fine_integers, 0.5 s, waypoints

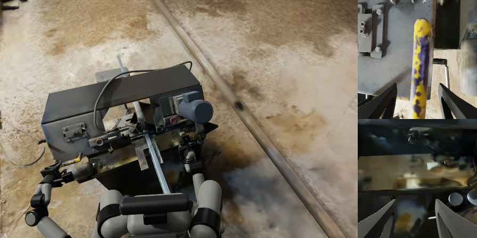R 438 -117 586, 77 24 -59, 29 -96 -1, 45. L 285 509 711, 86 -11 -50, -51 -18 -84, 50. Camera -110 -49 1725, 54 -3 -84, -4 -100 1
43827,-11687,58567,-26493,-3941,-13540,4488,28525,50884,71109,-17288,15366,-11050,4952

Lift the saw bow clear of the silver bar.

43826,-11689,58567,-26477,-3938,-13543,4495,30738,50528,70408,-17193,15284,-11040,3976
